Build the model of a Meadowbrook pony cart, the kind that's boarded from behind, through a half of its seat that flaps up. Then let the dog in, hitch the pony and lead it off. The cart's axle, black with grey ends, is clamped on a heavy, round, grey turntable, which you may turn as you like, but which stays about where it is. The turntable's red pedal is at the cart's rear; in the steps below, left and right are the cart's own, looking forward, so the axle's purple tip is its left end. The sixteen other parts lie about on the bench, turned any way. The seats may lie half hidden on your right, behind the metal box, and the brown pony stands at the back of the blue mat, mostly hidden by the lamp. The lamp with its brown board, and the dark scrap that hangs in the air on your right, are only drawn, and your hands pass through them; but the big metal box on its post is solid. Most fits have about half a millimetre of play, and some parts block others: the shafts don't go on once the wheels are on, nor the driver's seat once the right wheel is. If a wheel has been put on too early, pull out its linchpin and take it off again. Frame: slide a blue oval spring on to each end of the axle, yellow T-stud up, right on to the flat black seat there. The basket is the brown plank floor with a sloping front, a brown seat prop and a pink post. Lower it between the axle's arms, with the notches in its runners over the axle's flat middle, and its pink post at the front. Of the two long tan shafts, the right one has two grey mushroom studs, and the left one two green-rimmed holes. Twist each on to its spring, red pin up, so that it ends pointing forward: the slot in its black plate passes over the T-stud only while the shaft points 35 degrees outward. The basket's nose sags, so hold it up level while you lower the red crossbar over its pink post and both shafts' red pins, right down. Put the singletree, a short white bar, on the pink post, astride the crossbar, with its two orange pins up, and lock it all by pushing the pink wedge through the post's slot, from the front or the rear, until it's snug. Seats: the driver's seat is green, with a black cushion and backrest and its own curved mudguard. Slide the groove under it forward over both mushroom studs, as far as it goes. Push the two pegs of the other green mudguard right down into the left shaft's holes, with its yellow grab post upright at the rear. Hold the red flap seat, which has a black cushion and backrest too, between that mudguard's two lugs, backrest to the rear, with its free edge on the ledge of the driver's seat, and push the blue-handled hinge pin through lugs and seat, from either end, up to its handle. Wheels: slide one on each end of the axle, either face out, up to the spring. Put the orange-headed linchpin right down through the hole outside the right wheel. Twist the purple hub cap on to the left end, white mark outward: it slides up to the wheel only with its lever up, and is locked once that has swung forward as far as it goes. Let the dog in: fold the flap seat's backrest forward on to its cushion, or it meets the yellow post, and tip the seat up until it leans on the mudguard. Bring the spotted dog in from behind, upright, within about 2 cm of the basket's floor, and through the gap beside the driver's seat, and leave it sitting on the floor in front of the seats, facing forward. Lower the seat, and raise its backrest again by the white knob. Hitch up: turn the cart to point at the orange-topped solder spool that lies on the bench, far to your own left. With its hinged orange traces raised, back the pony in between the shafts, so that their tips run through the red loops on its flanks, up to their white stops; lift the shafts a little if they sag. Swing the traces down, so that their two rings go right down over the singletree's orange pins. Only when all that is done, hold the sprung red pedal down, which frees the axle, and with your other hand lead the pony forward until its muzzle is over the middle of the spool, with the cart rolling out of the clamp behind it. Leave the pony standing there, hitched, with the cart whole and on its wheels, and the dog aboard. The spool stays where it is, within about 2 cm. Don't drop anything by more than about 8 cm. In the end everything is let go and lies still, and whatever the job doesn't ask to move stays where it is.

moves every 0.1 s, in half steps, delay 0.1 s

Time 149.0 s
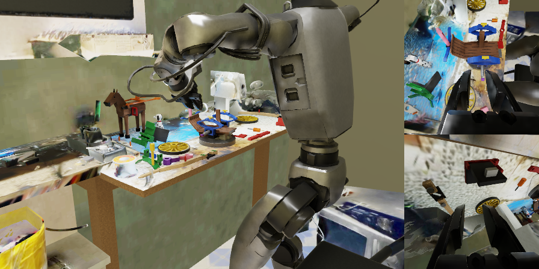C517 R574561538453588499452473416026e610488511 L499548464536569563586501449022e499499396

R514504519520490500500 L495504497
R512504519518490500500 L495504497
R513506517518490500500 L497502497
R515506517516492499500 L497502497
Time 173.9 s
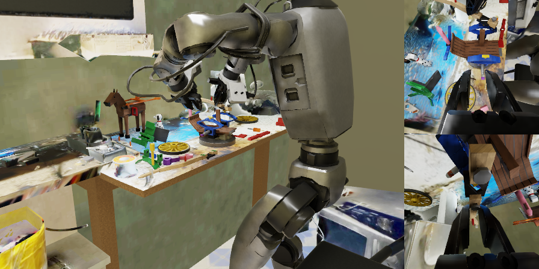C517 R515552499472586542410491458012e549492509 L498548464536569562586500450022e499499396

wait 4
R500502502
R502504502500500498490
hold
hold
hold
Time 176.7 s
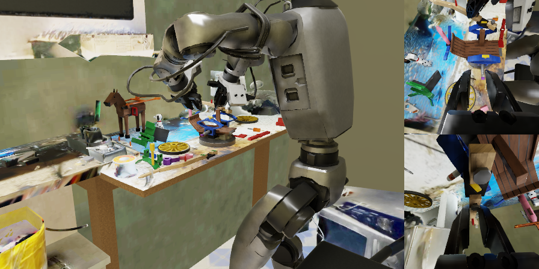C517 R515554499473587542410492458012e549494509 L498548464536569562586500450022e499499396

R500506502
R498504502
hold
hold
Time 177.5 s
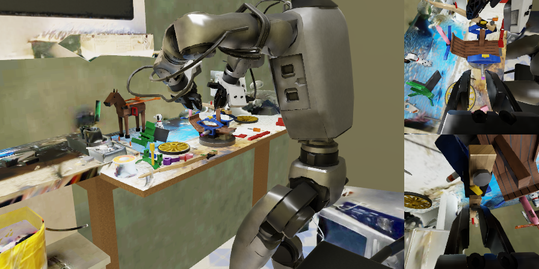C517 R514555499472586542410491458012e549494509 L498548464536569562586500450022e499499396

R495502495504480501490
R495502497504478501490
R497502497502484500490
R500502498500492498490
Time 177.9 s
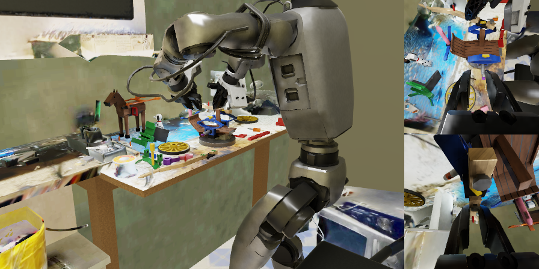C517 R513555499467585541414491449012e550494510 L498548464536569562586500450022e499499396

hold
hold
hold
hold
hold
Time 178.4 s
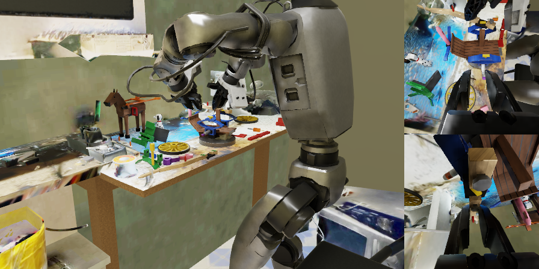C517 R513555499466585541415491448012e550493510 L498548464536569562586500450022e499499396

hold
hold
R501500496505494503490
R497498493513488507490
R497498493513488507490
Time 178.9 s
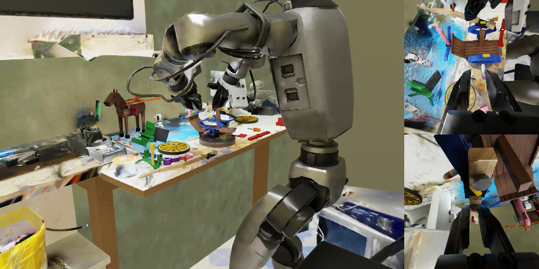C517 R513555499464583542417492445012e549493509 L498548464536569562586500450022e499499396

R495500493507482506490
R492500490502474502490
R492500490500470502490
R492500490500470500490
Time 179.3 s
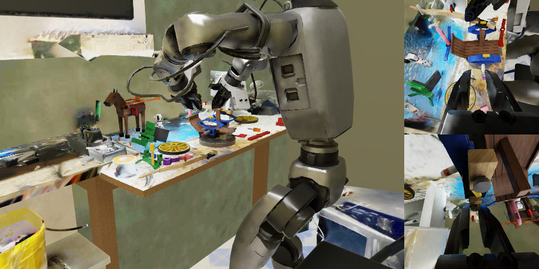C517 R512555498457581540424492435012e549492509 L498548464536569562586500450022e499499396

R492500490500470500490
R494500490500472500490
R495500493500482502490
R497500495500490502490
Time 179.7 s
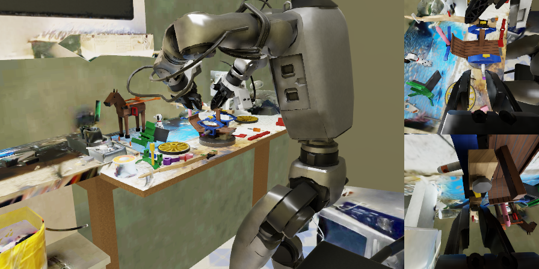C517 R511555497452581534434492425012e551490510 L498548464536569562586500450022e499499396

hold
hold
hold
hold
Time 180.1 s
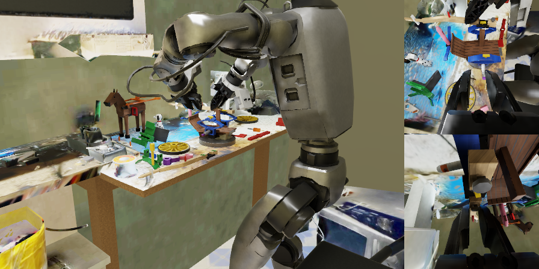C517 R510555497451581533436492424012e551490511 L498548464536569562586500450022e499499396

R497500495500492502490
R495500493500484502490
R494502490500480502490
R494502490500478502490
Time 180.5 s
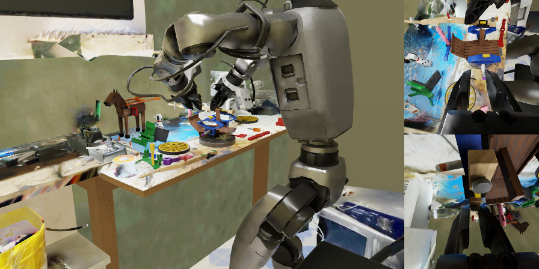C517 R510555496449580530440491420012e551489511 L498548464536569562586500450022e499499396

R496502491500482502490
R497502493500484500490
R497500493500484500490
R496502491500484500490
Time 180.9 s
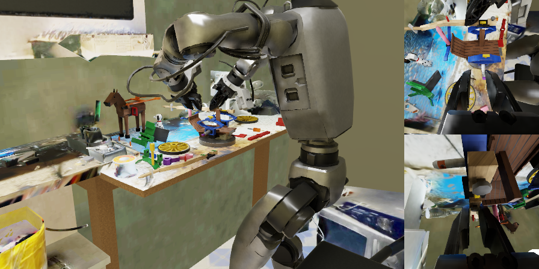C517 R509555496445580525448491415012e552488511 L498548464536569562586500450022e499499396

R497502493500490500490
R499502496
hold
hold
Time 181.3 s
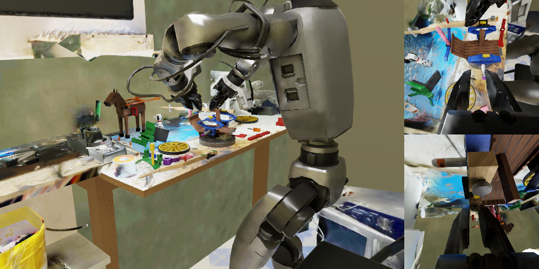C517 R509555495444580522453491412012e553487512 L498548464536569562586500450022e499499396

hold
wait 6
R498500498500498500514
R500500498500498500510
R500500498500500500507
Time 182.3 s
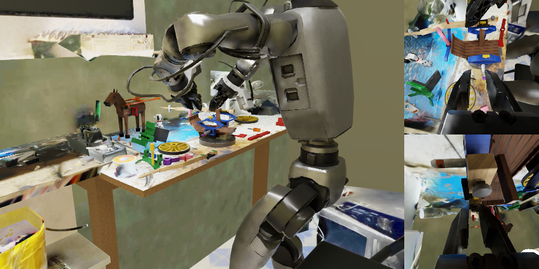C517 R510556494445581520455491411021e553487512 L498548464536569562586500450022e499499396

R497494505
R494494507
R494494507
R499482506
R505472505
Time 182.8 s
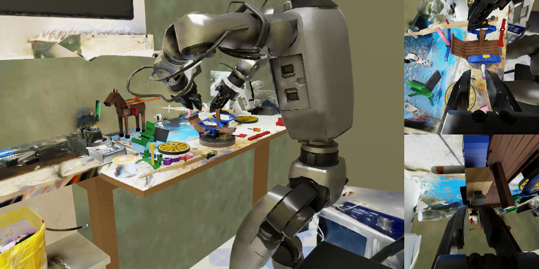C517 R510556494445581519455491411021e553487512 L498548464536569562586500450022e499499396

R509462504502504502500
R509462504502506502500
R509462504502506502500
R512464503502506502500
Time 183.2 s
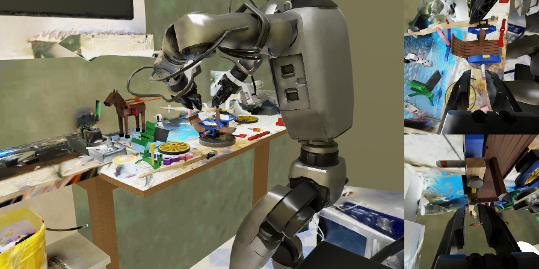C517 R512550493445581519456491411021e555484512 L498548464536569562586500450022e499499396

R505474505502506502500
R501484506502506502500
R496490509502506502500
R496490509501506504500
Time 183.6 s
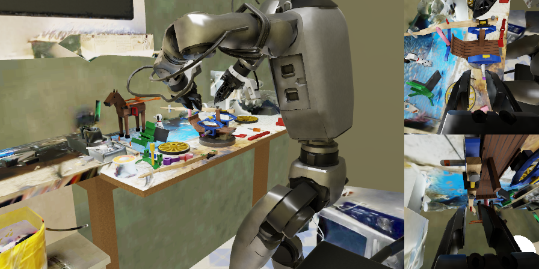C517 R513548492445581519456491411021e556482513 L498548464536569562586500450022e499499396

R496492509502506502500
R496492509502506502500
R496492509502506502500
R496492509503504503500
R496492509503504503500
R496492509502506502500
R496492509502506502500
R496492509502506502500
R496492509502504502500
R494492509503504503500 L506504501500504500500e500508502
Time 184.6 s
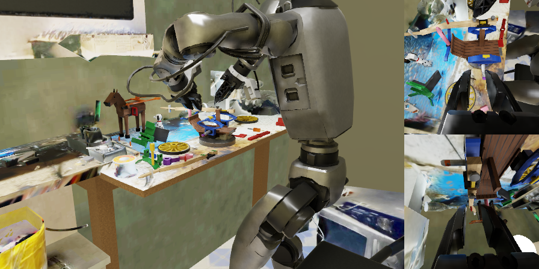C517 R513548493445581519455491411021e556481513 L498548464536569562586500450022e499500396

R497494505 L520514502500510498500e500528500
R497494505 L532526503500516498500e504554499
R496494507 L534530503500516502500e513574497
R497494505 L526528502503508507500e524584493
